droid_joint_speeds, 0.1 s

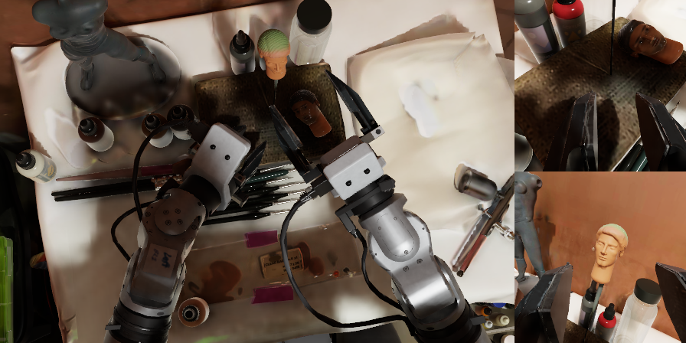R joints -12 -11 16 -36 2 27 3, 331 -46 216, 90 42 9, 40 -89 21, 60. L joints -24 19 -17 -15 -9 50 -22, 328 12 61, 62 -62 -48, -70 -72 3, 28. Camera 154 29 870, 16 -2 -99, -15 -99 0

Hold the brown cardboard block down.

[-0.36, 0.09, -0.05, 0.30, 0.01, 0.08, 0.00, 0.24, -0.24, -0.19, -0.11, 0.53, 0.09, -0.26, 0.05, 0.67]
